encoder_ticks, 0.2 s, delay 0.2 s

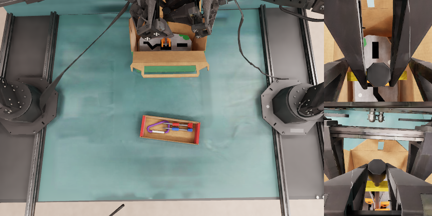R joints -35 -3 21 71 34 -87, 189 -15 266, -1 90 -44, 100 3 5, 18. L joints 27 7 2 -25 44 40, 188 -19 234, 1 -68 -73, -100 0 -1, 69. Camera -137 12 681, 19 -2 -98, 0 -100 2
1651,2009,2290,2852,2433,1060,18,2359,2124,2070,1759,2549,2504,69

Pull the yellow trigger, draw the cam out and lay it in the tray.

1651,2001,2280,2848,2433,1068,0,2422,1995,2076,1773,2696,2501,68
